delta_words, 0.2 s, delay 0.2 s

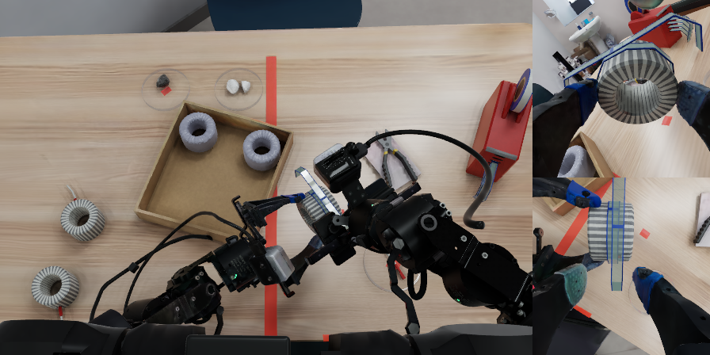R 77 679 230, -27 89 37, 82 1 57, 37. L 43 732 248, 83 1 55, 46 55 -70, 62. Camera 865, -3 92 39, 100 3 0

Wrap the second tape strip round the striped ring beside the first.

R left 10 up 10 near 11 tipaway 6 ccw 13 tipleft 9 open 13 L left 4 up 2 near 10 cw 6 close 16
